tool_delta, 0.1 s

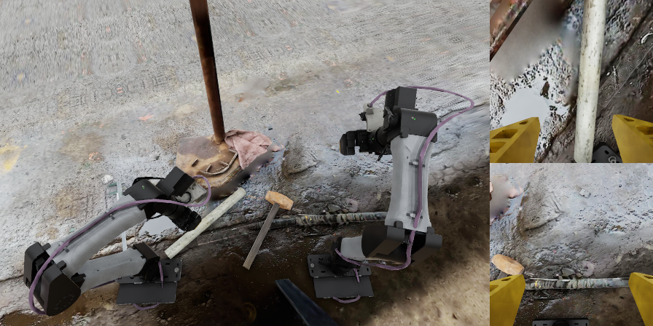R 342 619 466, 0 90 44, 100 -1 2, 94. L -194 797 332, 18 96 20, 75 0 -66, 64. Camera 916, -1 83 56, 100 1 0

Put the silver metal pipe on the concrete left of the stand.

L504510511500501503499
